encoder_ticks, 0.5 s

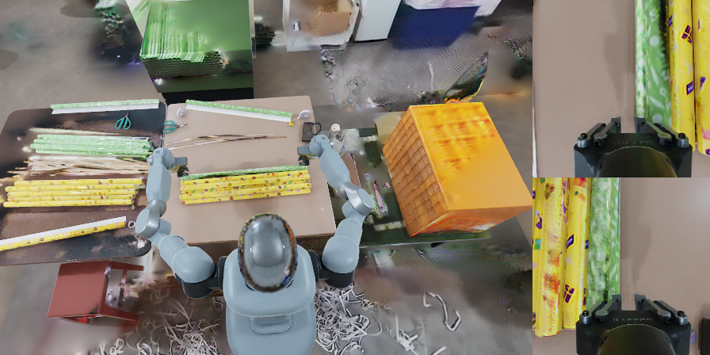R joints -12 63 -23 52 -23 -8 -67, 664 -219 22, 25 23 -94, 96 3 26, 20. L joints 17 -48 13 -46 25 -4 68, 644 418 21, 26 -15 -95, -96 -3 -26, 20. Camera -141 5 1435, 45 -2 -89, -7 -100 -1
1910,2767,1787,2640,1781,1955,1287,20,2243,1501,2200,1520,2334,2006,2826,20

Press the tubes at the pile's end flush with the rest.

1905,2761,1790,2649,1783,1951,1286,20,2247,1504,2199,1512,2332,2009,2828,20
